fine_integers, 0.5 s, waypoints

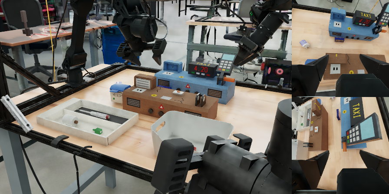R 162 -201 161, -20 50 -84, 96 -6 -27, 79. L -8 83 165, 56 -13 -82, 0 -99 16, 79. Camera -844 -372 426, 81 45 -38, 49 -87 -1
16247,-20112,16135,-19524,-17040,-2499,7902,-803,8313,16510,28529,742,8738,7889

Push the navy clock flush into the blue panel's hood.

16248,-20106,16164,-19536,-17040,-2484,7962,6904,8110,24065,25483,2718,10363,7945
